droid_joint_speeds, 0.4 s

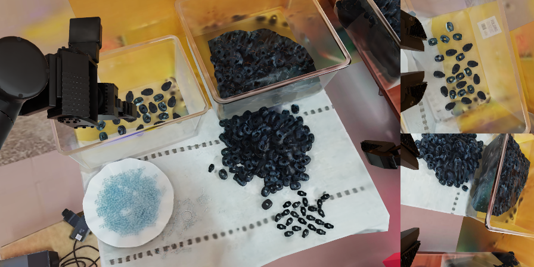R joints -37 -110 73 -138 -92 12 -23, 327 -375 175, 57 8 -82, 19 -98 4, 82. L joints -77 21 -78 -59 114 64 41, 556 81 135, 23 -12 -97, -35 -94 4, 31. Camera 172 46 879, 35 -14 -92, -37 -93 0

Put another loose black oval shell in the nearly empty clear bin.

[0.00, 0.00, 0.00, 0.00, 0.00, 0.00, 0.00, 0.00, -0.05, 0.23, 0.09, -0.96, -0.09, 0.42, -0.10, 0.62]
